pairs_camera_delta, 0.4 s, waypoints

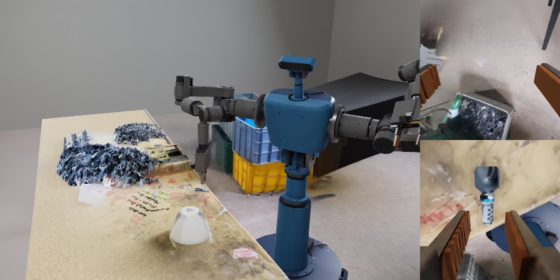R -30 172 1738, -1 94 34, 17 -33 93, 25. L 638 9 1300, -36 89 -28, -52 6 86, 68. Base. Camera 815, 0 -94 -34

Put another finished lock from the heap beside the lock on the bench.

R: position x=+0 y=-16 z=-7 rotation rx=+0.0 ry=-0.1 rz=+0.0 grip=-1 | L: position x=+0 y=+0 z=+0 | base forward=+0 left=+0 turn_left=+0.0
